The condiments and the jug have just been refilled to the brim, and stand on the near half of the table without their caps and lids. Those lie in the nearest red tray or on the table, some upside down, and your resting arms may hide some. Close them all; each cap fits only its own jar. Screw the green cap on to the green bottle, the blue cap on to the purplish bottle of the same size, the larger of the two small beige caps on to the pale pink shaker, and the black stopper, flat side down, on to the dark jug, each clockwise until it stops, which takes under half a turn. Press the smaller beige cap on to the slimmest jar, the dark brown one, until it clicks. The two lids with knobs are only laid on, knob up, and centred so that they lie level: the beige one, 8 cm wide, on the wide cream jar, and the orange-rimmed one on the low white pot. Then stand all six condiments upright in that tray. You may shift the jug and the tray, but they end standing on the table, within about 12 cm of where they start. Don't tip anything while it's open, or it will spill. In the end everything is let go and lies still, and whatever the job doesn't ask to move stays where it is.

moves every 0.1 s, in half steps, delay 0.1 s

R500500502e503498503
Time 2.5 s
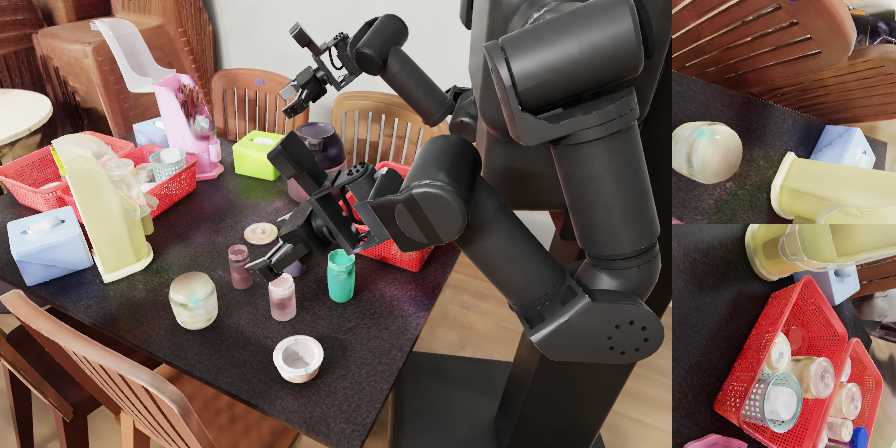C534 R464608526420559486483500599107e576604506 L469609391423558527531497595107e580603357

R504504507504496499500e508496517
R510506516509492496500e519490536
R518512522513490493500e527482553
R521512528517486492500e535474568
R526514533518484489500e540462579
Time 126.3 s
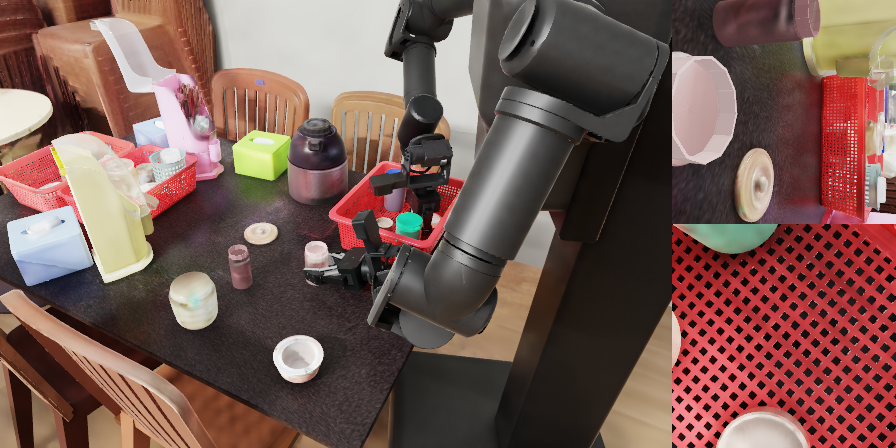C534 R549671485501600499479501598051e555562552 L487664449415529543545500589050e533602359

hold
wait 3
R500474500
R500446500500496500490
R496422499500482500490
R493410498500468502490
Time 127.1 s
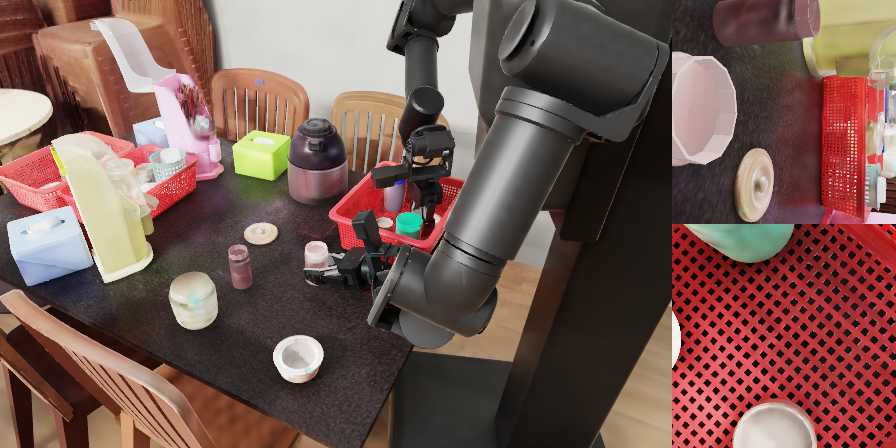C534 R551662485503600500473501596051e556558554 L487664449415529543545500589050e533602359

R486410493499464502490
R482414492499464502490
R464430486499464504490
R453446476499462502490
R438468466499464502490
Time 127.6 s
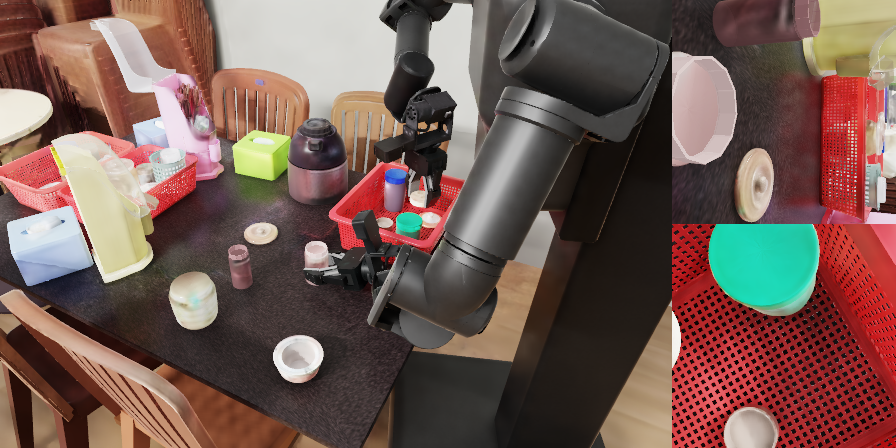C534 R546643482503600500443502582051e550550554 L487664449415529543545500589050e533602359

R429484464501468504490
R446492472501478504490
R448496472500478502490e430484459
R444500466500472500490e422480449
R441498469500474502490
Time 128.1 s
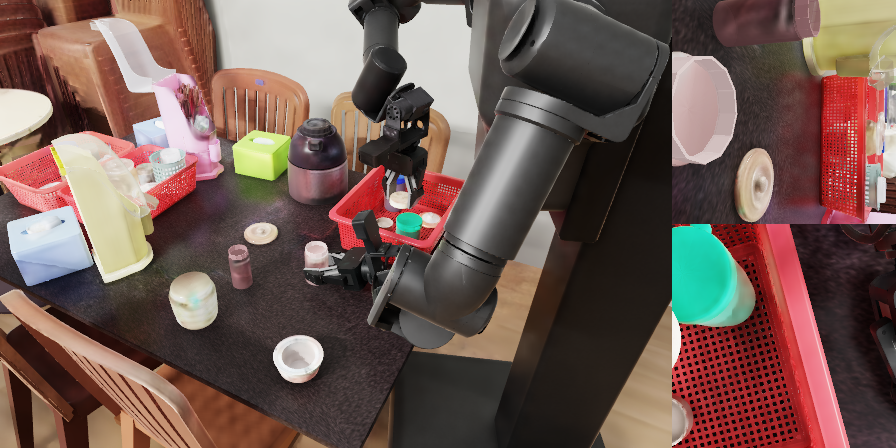C534 R532641473502600500424502565051e532548544 L487664449415529543545500589050e533602359

R443498469500476502490
R438498464500474502490
R441498467501476504490
R441498467500476502490
R438498464500474500490
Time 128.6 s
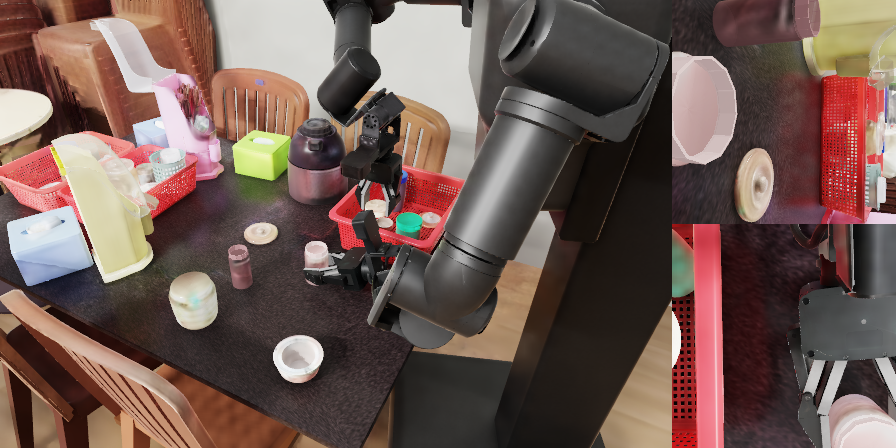C534 R520641466502600501412502548051e519545533 L487664449415529543545500589050e533602359

R441498467501478504490
R442498467501476504490
R440498463500472500490
R442496465499478502490
R445496468500478502490
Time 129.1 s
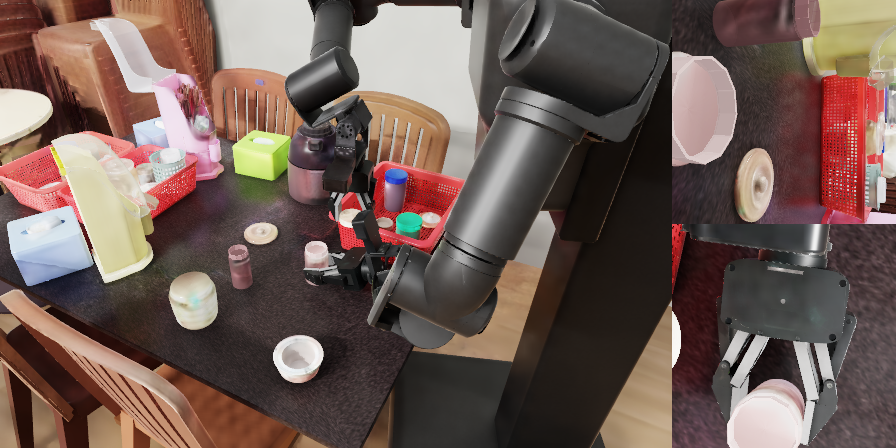C534 R504641456501600501403501525051e510542519 L487664449415529543545500589050e533602359

R452498471500478500490e476474452
R454496470500480502490e479472456
R465498484502486501490
R474504486500488502490
R477508489500486502490
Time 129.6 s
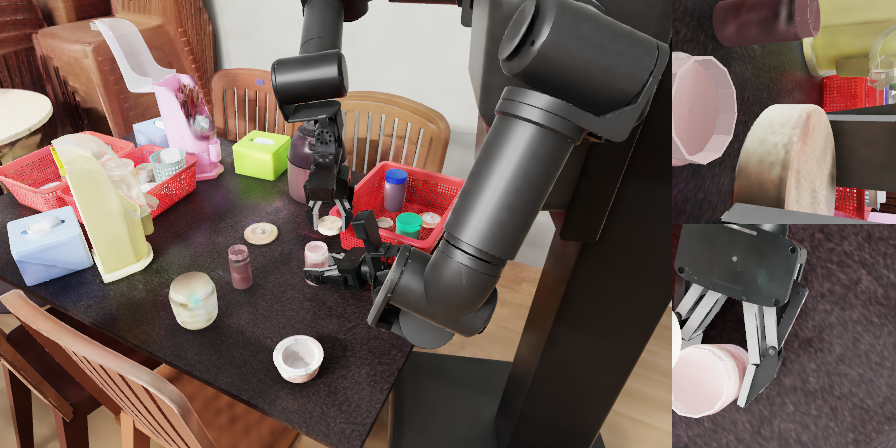C534 R494641450501600501400501509051e505538510 L487664449415529543545500589050e533602359

R483508490500488500490
R485506491500492500490
R486506495502492501490
R488506495502492501490
R490504494500494500490e499510496
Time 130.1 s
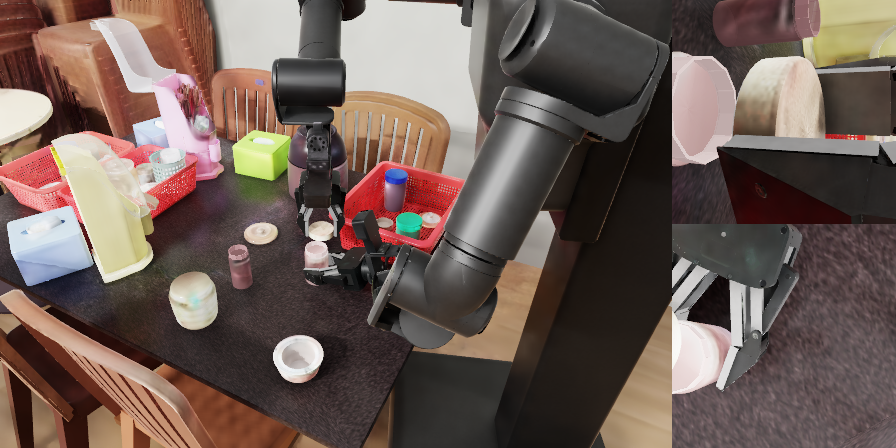C534 R491643448501600501400501500051e504537507 L487664449415529543545500589050e533602359

R488504495500494500490e500512500
R492506494500496500490
R495502495
hold
hold
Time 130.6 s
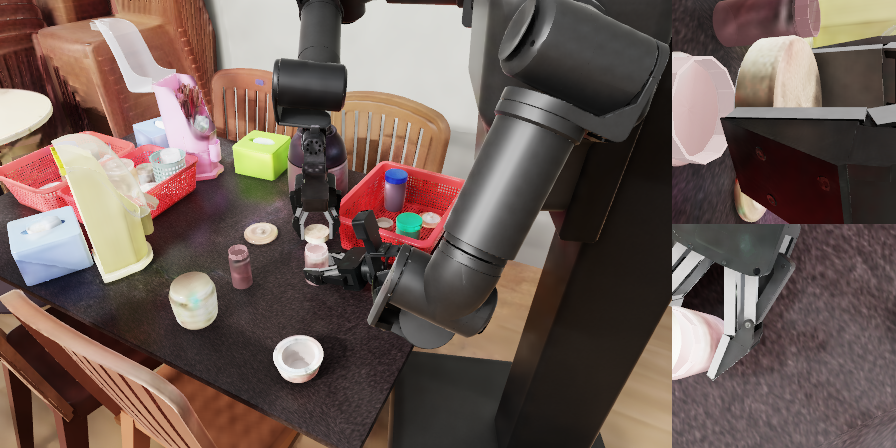C534 R489643447500600502400500497051e504539506 L487664449415529543545500589050e533602359

hold
R500506500
R500510500
R500514500
R502510500
R502510501
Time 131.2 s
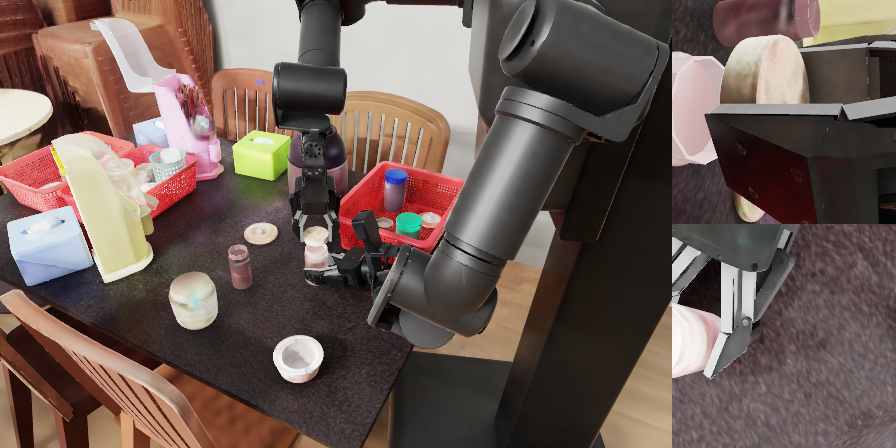C534 R489645447500600502400500497051e504540505 L487664449415529543545500589050e533602359

R500512500e504522507
R500514500e506524509
R504508499
R500508500
R499510502
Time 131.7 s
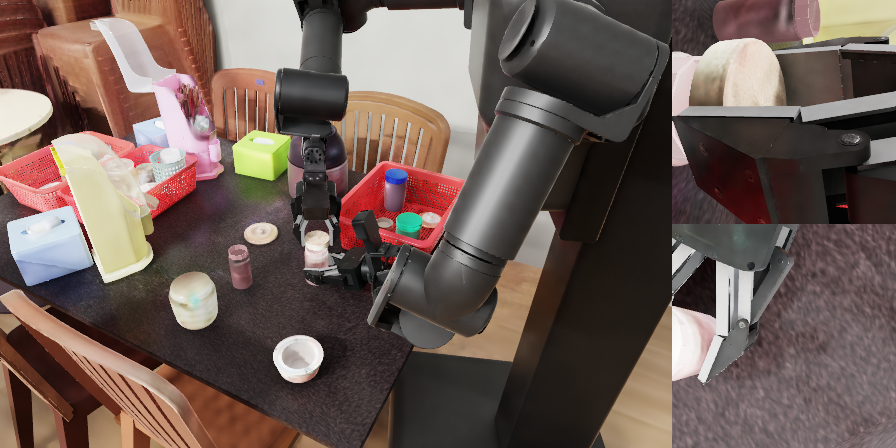C534 R489647447500600502400500497051e505543506 L487664449415529543545500589050e533602359

R500512502
R500510502
R500510500e505516505
R500512500e506520507
R504512499
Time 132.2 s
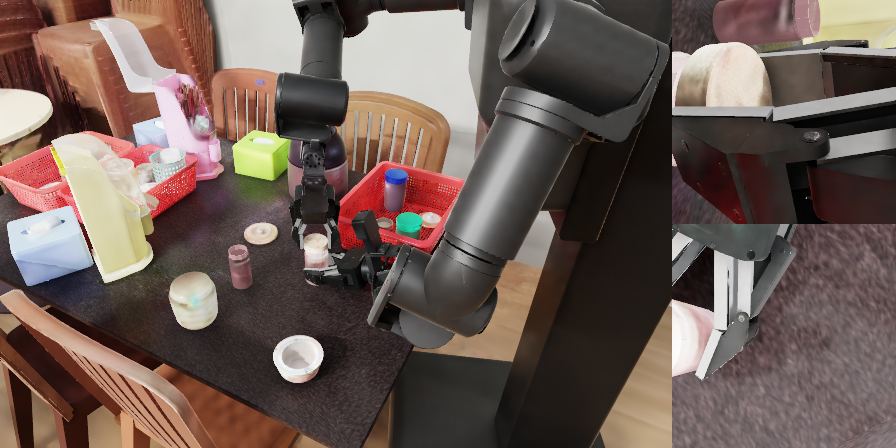C534 R489650447500600502400500497051e505545506 L487664449415529543545500589050e533602359

R500508500
R500506500
R502506500
R502506500
R500506500
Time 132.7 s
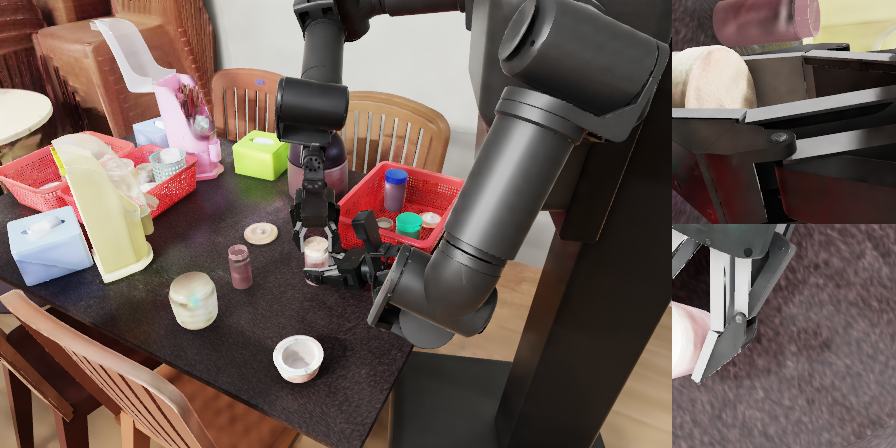C534 R488652447500600502400500497051e505547506 L487664449415529543545500589050e533602359

R500508500
R502510500e505516505
R500500500
R500500500
hold
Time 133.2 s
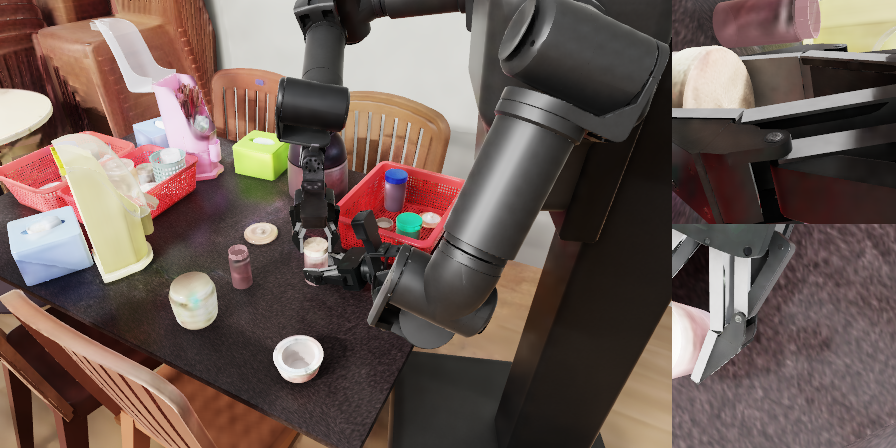C534 R488652447500600502400500497051e506549506 L486664449414529543545500589050e533602359

hold
R500502500500512500490
R500504500500524500490
R500504500500528500490
R500502500500528500490
R500502500500528500490
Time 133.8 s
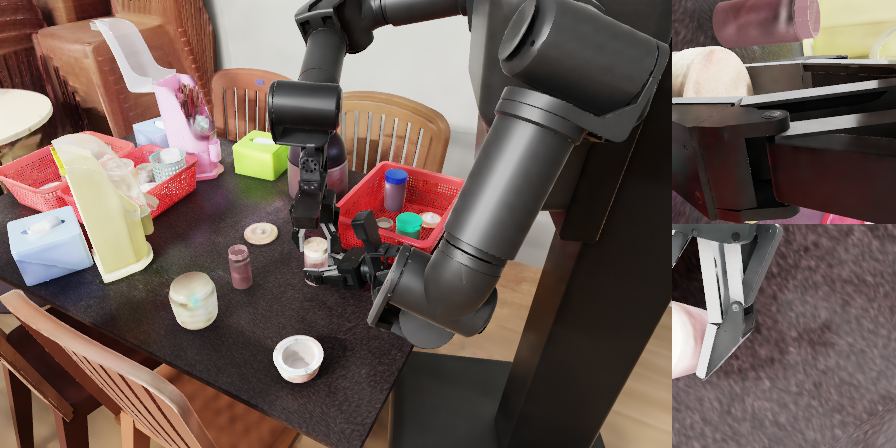C534 R488652447500600502401500515051e508554507 L486664449414529543545500589050e533602359

R500504500498528499490e504512501
R500504500498528499490e500502500
R500502500500528500490
R500502500500528500490
R500502500500530500490
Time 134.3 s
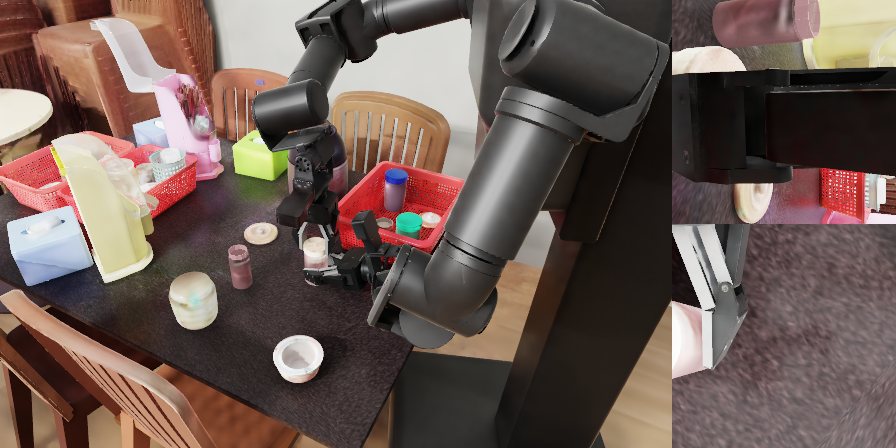C534 R488652448500600502407500537051e509558507 L486664449414529543545500589050e533602359

R500502500500530500490e499496504
R500502500500530498490e498488507
R499502502500530500490
R500502500500530500490
R500502500500528500490
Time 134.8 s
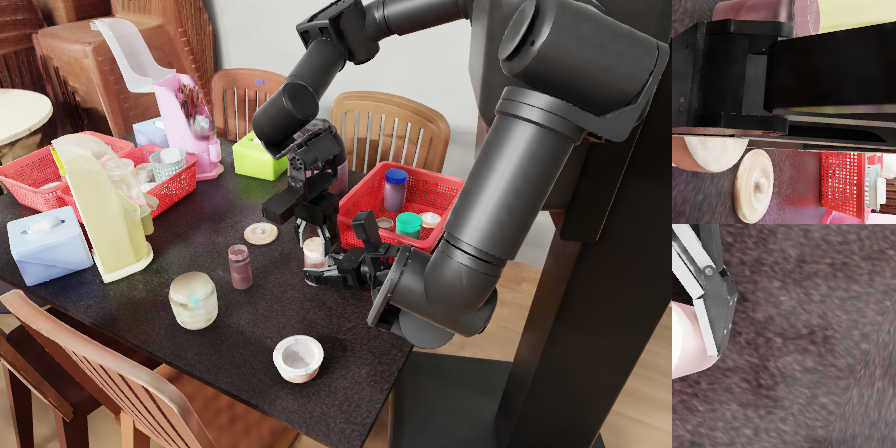C534 R488652448501600502422500563051e511560509 L486664449414529543545500589050e533602359

R500502500500528500490
R500502500498530500490
R500502500498530500490
R500502500500528500490
R500502500500528500490
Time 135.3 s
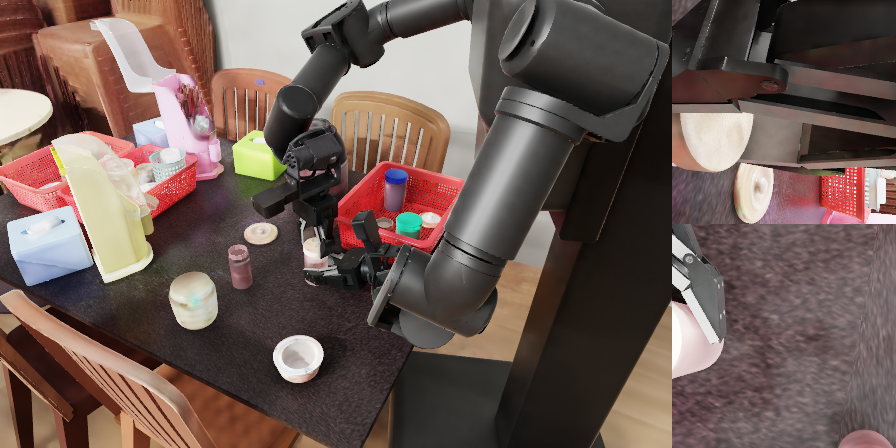C534 R489652448501600501441500580051e513563513 L486664449414529543545500589050e533602359

R500502500500528500490
R500502500500530500490
R500502500498530500490
R502502500498530500490
R502500500500532500490e510504514
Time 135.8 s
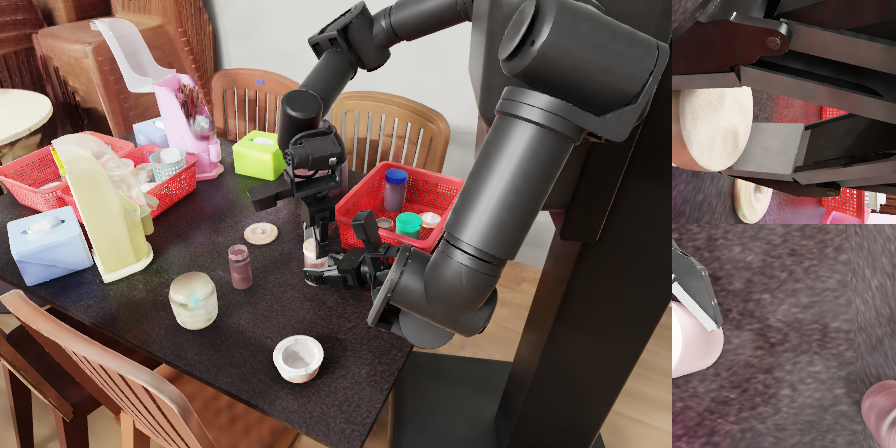C534 R489652448501600500464500593051e517566517 L486664449414529543545500589050e533602359

R502500500500532500490e507500513
R500498500500532500490
R500498500500534500490
R502498500500520500490
hold
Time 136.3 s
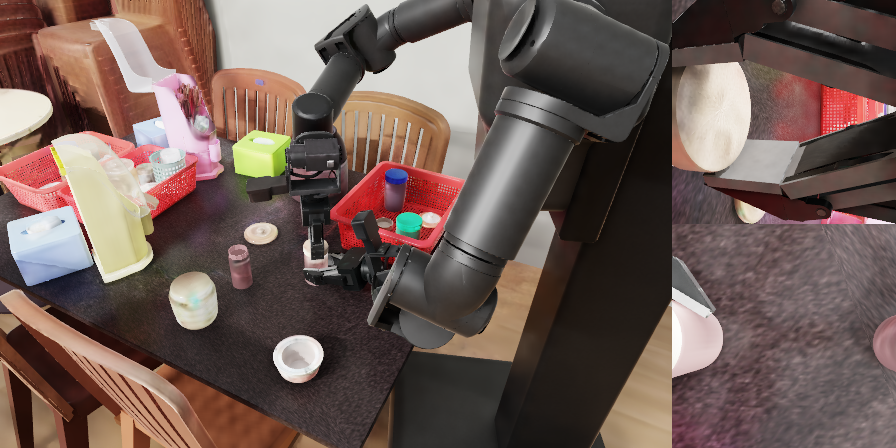C534 R489652448501600501490499600051e519568519 L486664449414529543545500589050e533602359

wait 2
R500502500
R500504500
R500506500
R500506500
R500506500e491488498
R500508500e489486498
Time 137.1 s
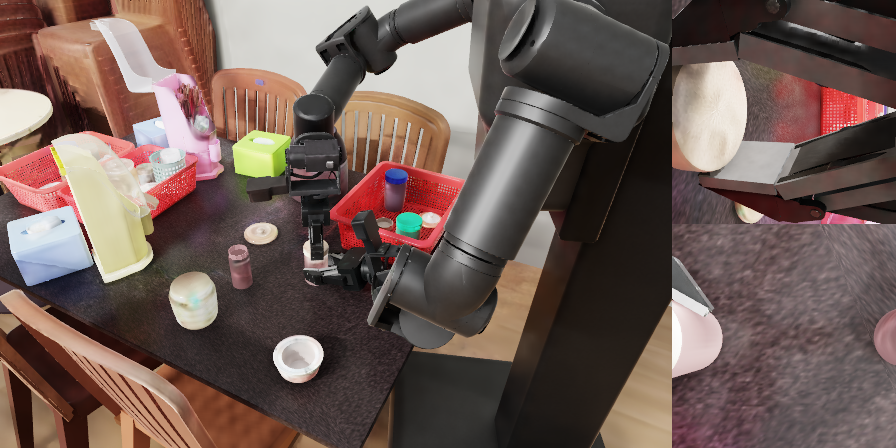C534 R489653448501600500491500600051e520568520 L486664449414529543545500589050e533602359

R500508500
R500500500
hold
hold
hold
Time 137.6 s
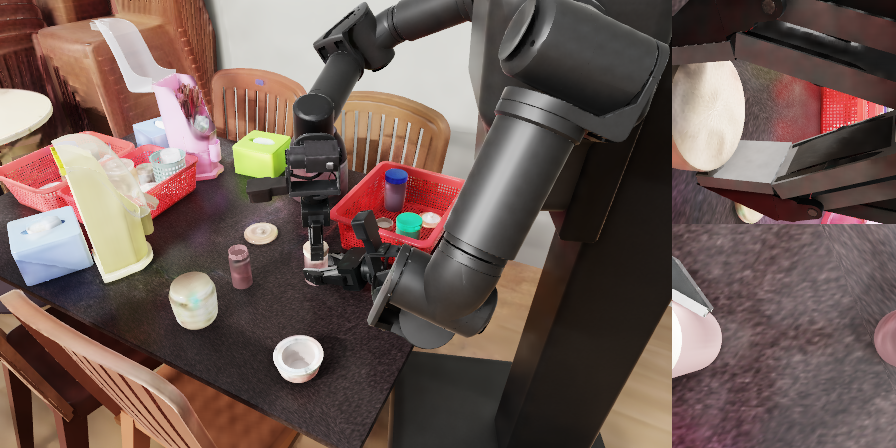C534 R489653448501600500491500600051e519567520 L486664449414529543545500589050e533602359

R500502500500514500490
R500502500500528500490
R500502500500534500490
R500502500498536500490
R500502500498536500490e504500507
R500502500500534500490e499494502
